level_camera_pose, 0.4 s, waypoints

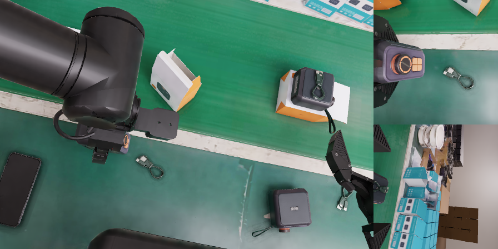R 423 591 141, -5 26 96, 100 -3 6, 108. L -69 735 127, -15 99 3, -15 1 -99, 55. Camera 845, 14 97 21, 99 -15 0
R606648285495526596600497506108 L483684282485599503485501401055

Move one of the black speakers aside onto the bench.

L503684274530596499497500400042
